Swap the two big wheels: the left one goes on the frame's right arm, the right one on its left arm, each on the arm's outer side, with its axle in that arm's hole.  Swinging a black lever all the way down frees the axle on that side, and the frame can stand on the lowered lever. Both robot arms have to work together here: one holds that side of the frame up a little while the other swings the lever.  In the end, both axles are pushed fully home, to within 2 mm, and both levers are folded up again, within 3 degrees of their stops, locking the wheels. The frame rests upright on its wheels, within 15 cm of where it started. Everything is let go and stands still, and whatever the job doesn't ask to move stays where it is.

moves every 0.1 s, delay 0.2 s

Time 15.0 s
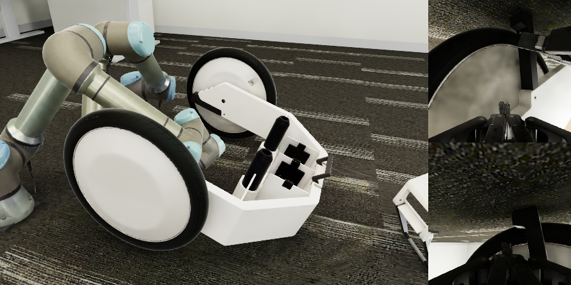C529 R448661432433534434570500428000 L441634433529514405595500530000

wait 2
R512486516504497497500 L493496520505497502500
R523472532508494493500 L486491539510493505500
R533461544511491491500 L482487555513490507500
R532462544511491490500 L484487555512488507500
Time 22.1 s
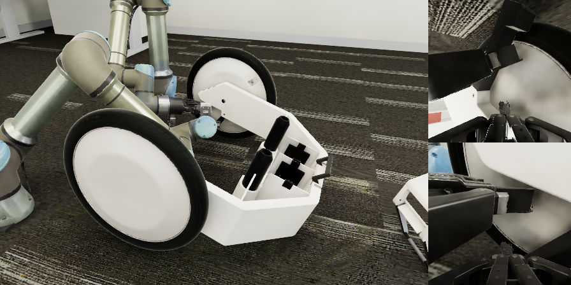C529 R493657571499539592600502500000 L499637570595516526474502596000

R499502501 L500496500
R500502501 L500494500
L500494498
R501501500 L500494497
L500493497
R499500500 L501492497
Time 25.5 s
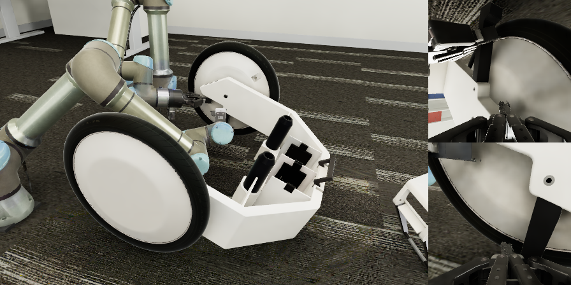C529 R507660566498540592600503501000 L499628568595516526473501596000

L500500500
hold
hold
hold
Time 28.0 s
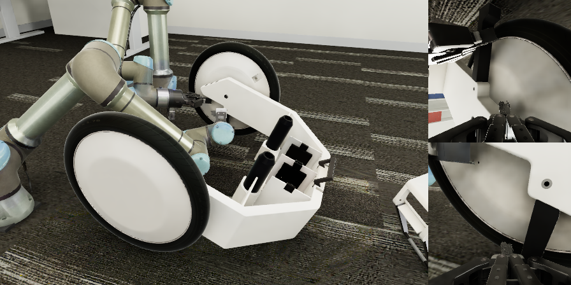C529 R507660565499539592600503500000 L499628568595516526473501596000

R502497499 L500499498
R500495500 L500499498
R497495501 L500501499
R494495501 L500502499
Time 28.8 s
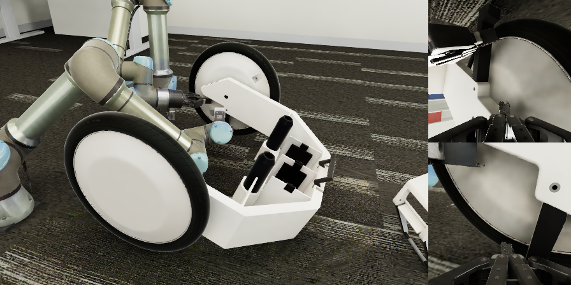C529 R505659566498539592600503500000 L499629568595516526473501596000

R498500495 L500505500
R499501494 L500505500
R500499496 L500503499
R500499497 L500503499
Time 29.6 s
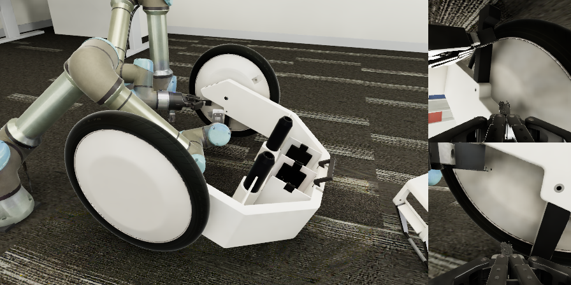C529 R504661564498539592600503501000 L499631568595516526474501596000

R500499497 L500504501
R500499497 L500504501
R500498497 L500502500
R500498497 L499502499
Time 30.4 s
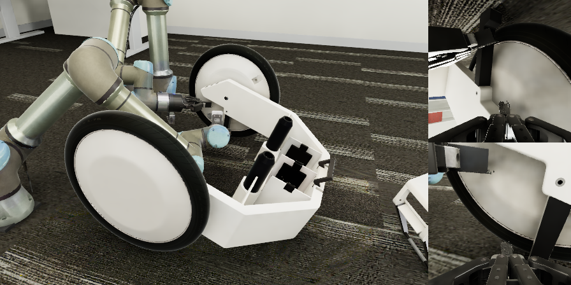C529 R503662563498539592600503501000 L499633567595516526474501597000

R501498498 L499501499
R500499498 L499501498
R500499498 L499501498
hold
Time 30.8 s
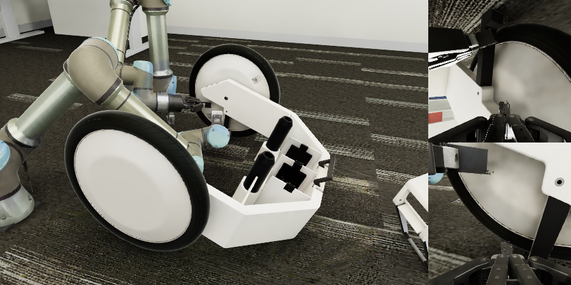C529 R503661562498539592600503500000 L498633566595516526474501597000

hold
hold
hold
R503483481497499500540 L487501494500500500540
R506468463493500500540 L474501487500500501540
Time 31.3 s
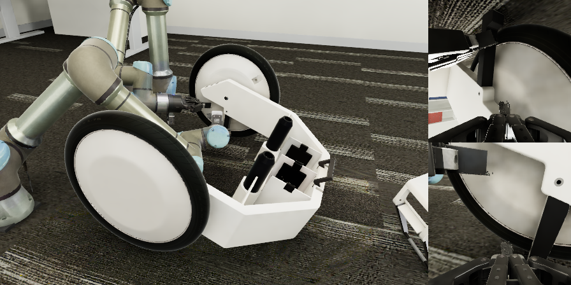C529 R503661562499539592600503500000 L498633566595516526474501596000

R507455449490500500540 L466498482500500502540
R506457450489501501540 L469495483500501503540
R500457450487503502540 L477484487499503506540
R495458449484505503537 L483474490499504508539
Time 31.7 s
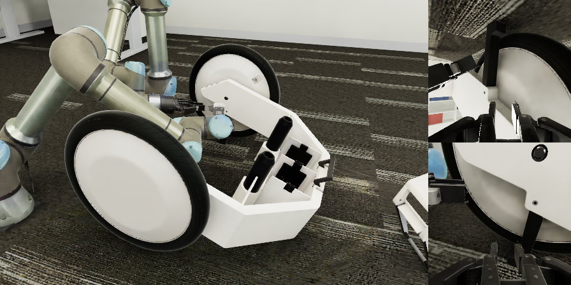C529 R505650549498547588600503500032 L489633562595517526474500596031

R486460449480508504524 L490466494499505511527
R482461449478510504510 L492465494499505511514
R478462450477511504500 L496463497499506512500
R478461450477511505500 L498462497498506512500
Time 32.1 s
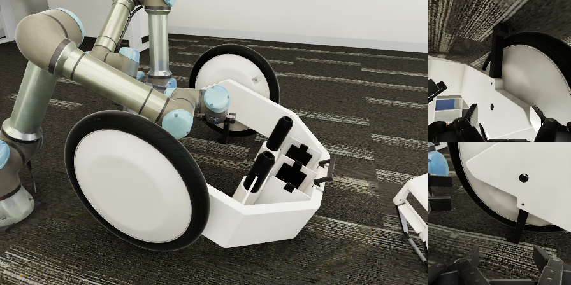C529 R502635531502565576599507492075 L483624558594527521479499598075

R479461449477511505500 L501461499499506513500
R480460449477511505500 L501461499499505513500
R479461449478512505500 L501461500499505513500
R479461449480514505500 L501461499498506512500
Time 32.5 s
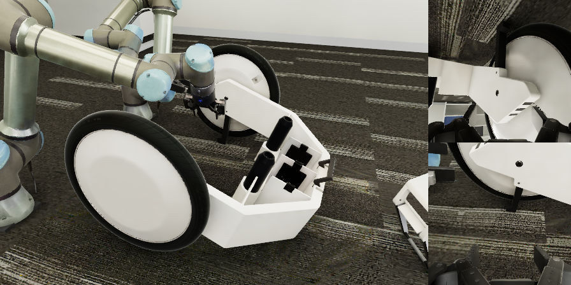C529 R494621513506584554597508476075 L483610557590542514486497599076

R479461448483517505500 L502461500499506513500
R480461447485518506500 L503461500499506513500
R480462447489521507500 L504462501500506514500
R480463447491523506500 L504462501500506514500
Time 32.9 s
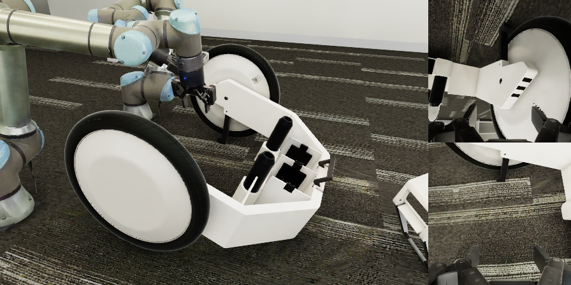C529 R486607494508595531590506457075 L483596557583556507494497600076

R480464447494526506500 L510465504502506516500
R480464447494527506500 L515468506503506517500
R480464447495528506500 L521473509504507518500
R479463447495528505500 L521475509504507517500
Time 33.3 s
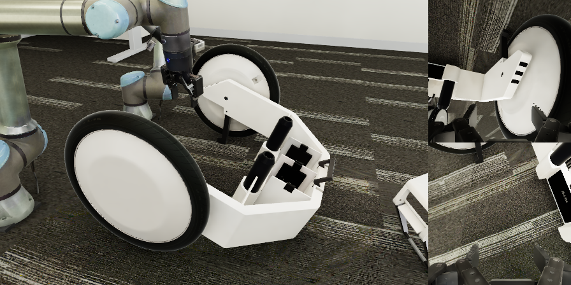C529 R479594475507598518573507432075 L486582558571571502502495600076

R480463447496528505500 L525481511506507517500
R480463447496528506500 L527485512507506517500
R480464447495528506500 L530489513508506518500
R479464446495528506500 L531490514508506518500
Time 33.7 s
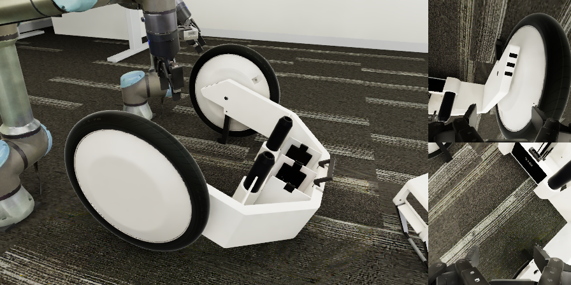C529 R471580456504599510544507411075 L494574561554584501513490599076

R479466445494529505500 L532492515508507517500
R479468445494529505500 L532493516508507517500
R478482447490530504500 L532493515509506517500
R477493448487530503500 L533493515509506517500
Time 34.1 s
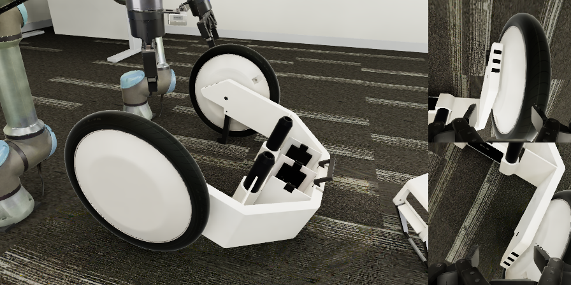C529 R463567436500600503510503401075 L505570566534594507523484596076

R477506452484530502500 L533493515509506517500
R477510454482529501500 L533494516508506517500
R486509473488518501500 L521496510505504511500
R494504488495508500500 L509499504502502504500
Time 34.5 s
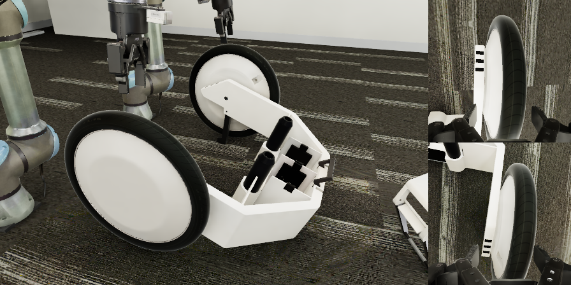C529 R455565418494599488472486405075 L517568572514598516535480592076

hold
hold
hold
hold
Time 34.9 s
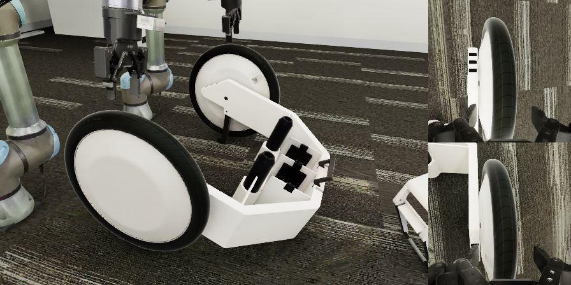C529 R453567413492598481462480410075 L520567573508598519538479590076

R499516498 L501515502
R498532497 L502530504
R496543495 L502542505
R496542495 L502541505
R497527497 L501526503
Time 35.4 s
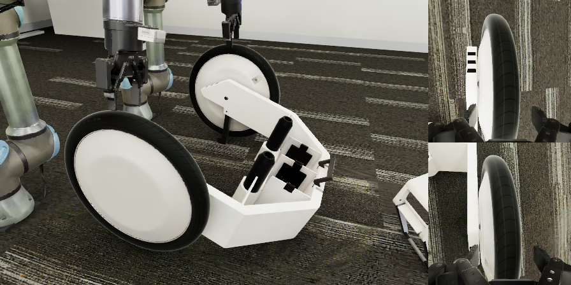C529 R452574412492598481462480410075 L521574574508598519538479590076

R499511499 L501510502
hold
hold
hold
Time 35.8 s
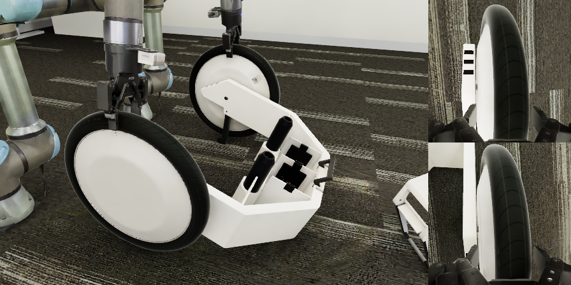C529 R451583411492598481462480410075 L521582575508598519538479590076

hold
R500500500500500500460 L500500500501500500460
R500500500500500500460 L500500500501500500460
R500500500500500500460 L500501500500500500460
R500500500500500500460 L500501499500500501460
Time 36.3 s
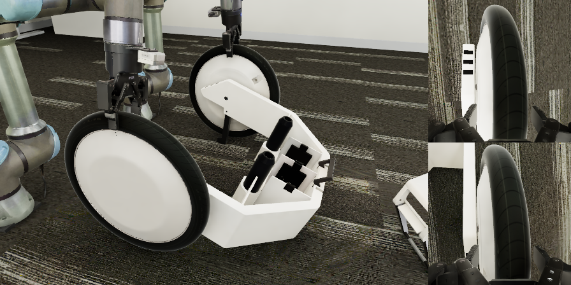C529 R451583411492598481462480410067 L521582575508598519538479590068

R500501501500500500460 L499501499500500501460
R500501501500500500460 L499501499500500501460
R500501501500500500460 L499501499500500500460
hold
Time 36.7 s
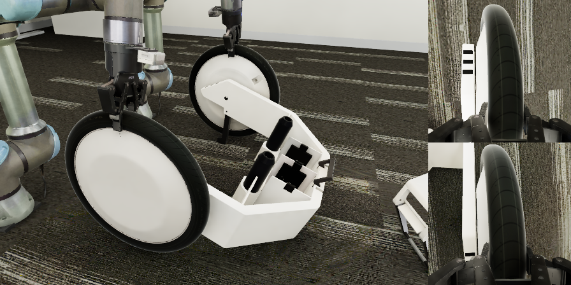C529 R451582411492598481462479410045 L521582575508598519538479590046

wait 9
R500500501
R500499500
hold
R500498500
R500498500
R500497500
R500497499
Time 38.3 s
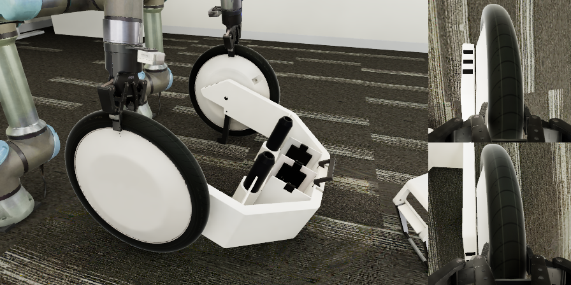C529 R451582411492598481462480410045 L521582575508598519538479590046

R499497498
R499497496
R499497495
R498497495
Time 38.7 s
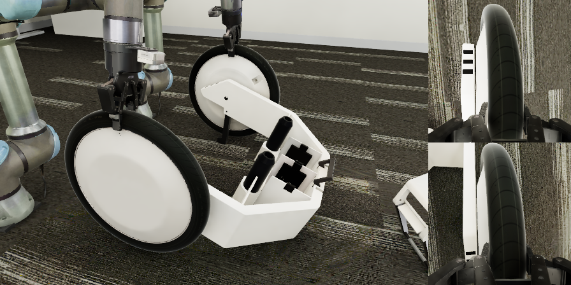C529 R451582411492598481462480410045 L521582575508598519538479590046

R498497494
R498497493
R498497493
R498497493
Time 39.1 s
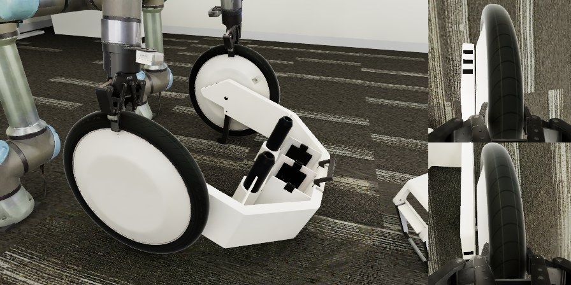C529 R450582410492598482462480410045 L521582575508598519538479590046

R497497493
R497496493
R497497493
R498497493
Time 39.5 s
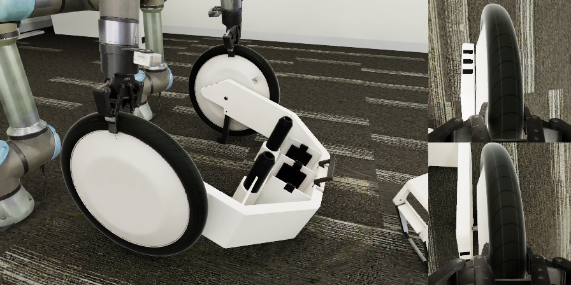C529 R450582408492598482462480410045 L521582575508598519538479590046

R497497493
R498497494
R497497493
R498497493
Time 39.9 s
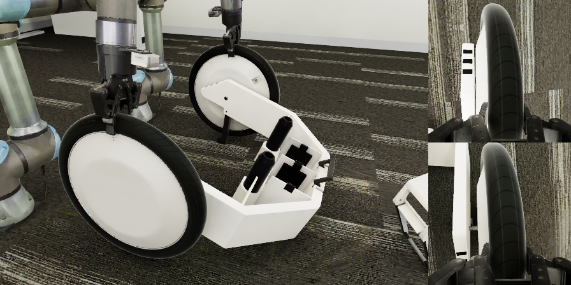C529 R449582406492598482462480410045 L521582575508598519538479590046

R498497493
R498497494
R498497493
R497498491
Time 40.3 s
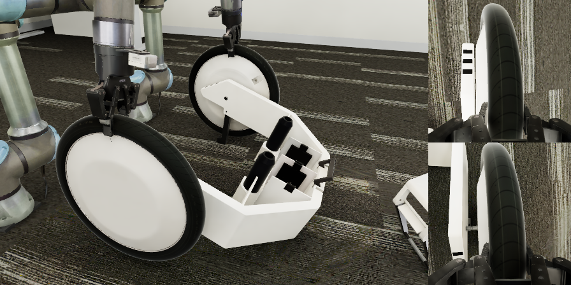C529 R448582404492598482462480410045 L521582575508598519538479590046

R496498490 L499500500
R495498488 L499499500
R495497488
R497498491 L499498501
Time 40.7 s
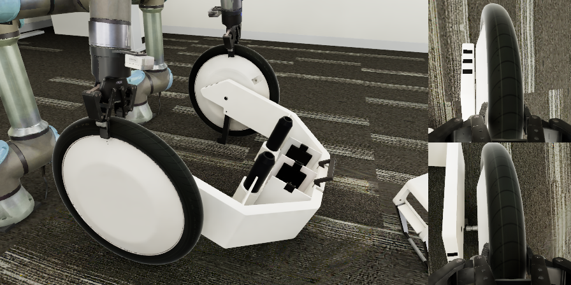C529 R447582401492598481462480410045 L521582575508598519538479590046

R498498496 L500498501
R500498499 L501498501
R500498499 L501498502
R500498499 L502498503
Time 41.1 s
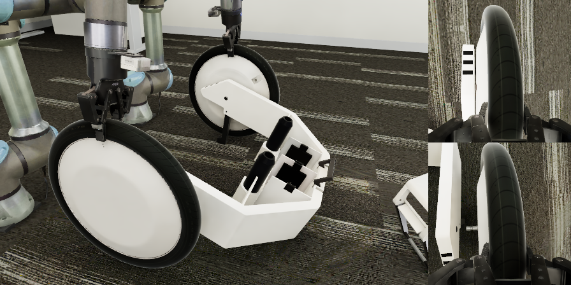C529 R446582399492598481462480410045 L521582575508598519538479590046

R500498499 L502498503
R500498499 L503497505
L503497505
L503497506
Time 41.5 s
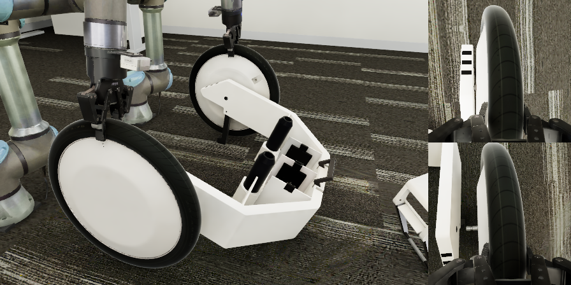C529 R446582399492598481462480410045 L521582576508598519538479590046

L503497505
L503497506
L503497506
L503497506
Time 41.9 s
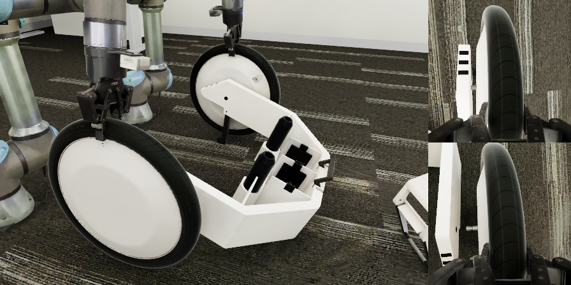C529 R446581399492598481462479410045 L522582577507598520538479590046

L503497506
L503497507
L503497507
L503497507
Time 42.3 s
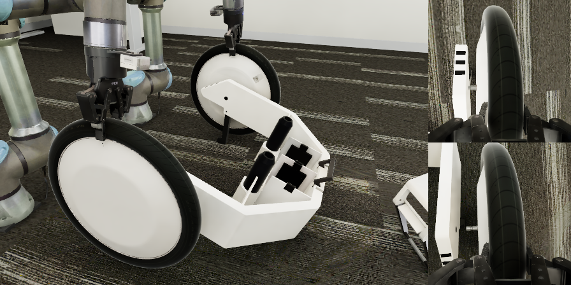C529 R446581399492598481462479410045 L523582579507598520539479590046

L503497506
L503497506
L503497506
L503498506
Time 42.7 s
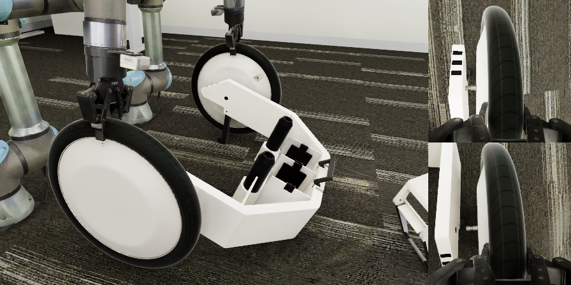C529 R446581399492598481462479410045 L524582581507598520539479590046

L503498506
L502497504
L502497504
L502497504
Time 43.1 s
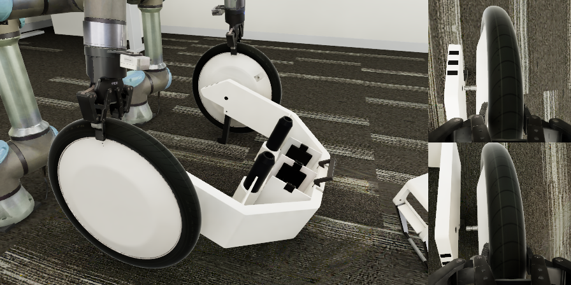C529 R446581399492598481462479410045 L524582583507598520538479590046

L503497505
L502497504
L502497504
L502497504
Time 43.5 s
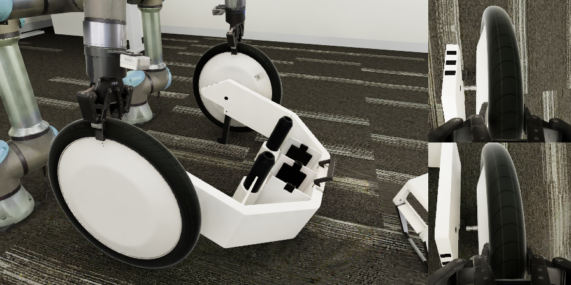C529 R446581399492598481462479410045 L525582584507598520538479590046

L502498503
L502498503
L502498503
L502497504
